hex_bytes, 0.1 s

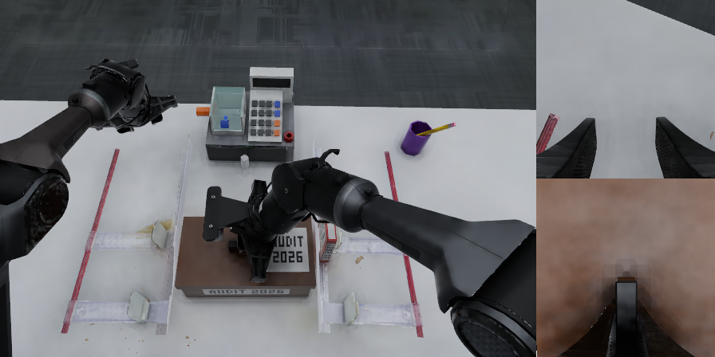R -35 589 243, -28 96 0, -1 0 100, 12. L -274 615 538, -18 89 41, 92 0 39, 40. Camera 692, 0 84 54, 100 0 0

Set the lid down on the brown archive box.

800800800800800800FEA8008008008008008009A4
